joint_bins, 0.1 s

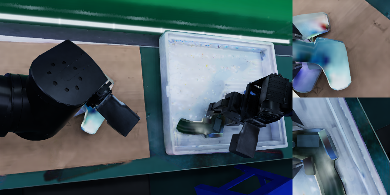R joints -25 -74 68 -128 41 -6 71, 229 -266 42, -5 -4 -100, 44 90 -6, 54. L joints 106 131 61 -135 -18 48 -53, 300 123 60, 13 -11 -99, -71 69 -16, 42. Camera 154 201 697, 18 -35 -92, -7 -94 34

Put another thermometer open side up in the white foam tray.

128 127 128 127 128 128 128 150 128 128 128 128 128 128 128 0
